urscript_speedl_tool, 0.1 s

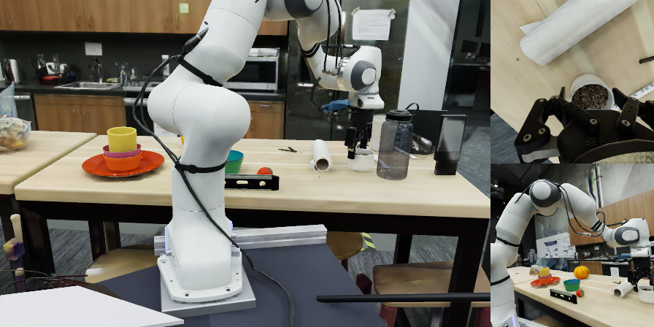R 365 401 1265, -1 100 -2, 62 2 78, 89. Camera 443, 0 32 95, 100 0 0

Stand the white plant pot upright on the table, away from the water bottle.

speedl(in_tool([0.000, 0.000, 0.000, 0.00, 0.00, 0.00]), a=5)
rq_move(0)
